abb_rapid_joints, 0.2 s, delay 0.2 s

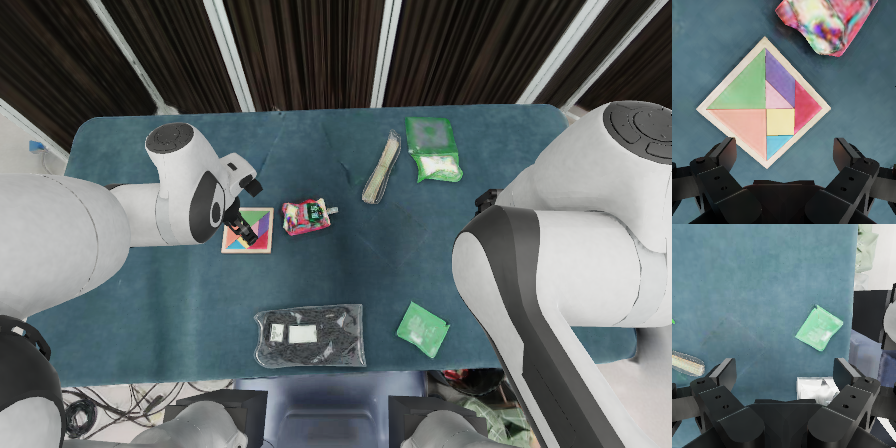R joints 1 -41 0 -154 1 113 44, 328 -239 300, 0 1 -100, -100 -4 0, 85. L joints -2 5 -2 -147 -8 149 0, 433 214 84, -6 -7 -100, -67 -74 9, 85. Camera 160 -13 851, 36 1 -93, 4 -100 1
T_ROB_R: MoveAbsJ [1.1,-40.6,0.3,-154.0,0.9,113.2,44.0], vmax, fine, tool0;
T_ROB_R: g_MoveTo 84.9;
T_ROB_L: MoveAbsJ [-2.2,5.2,-1.7,-147.1,-7.7,148.7,0.3], vmax, fine, tool0;
T_ROB_L: g_MoveTo 84.8;

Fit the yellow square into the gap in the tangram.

T_ROB_L: MoveAbsJ [-2.2,5.9,-1.7,-146.7,-7.8,148.8,0.4], vmax, fine, tool0;
T_ROB_L: g_MoveTo 85.0;
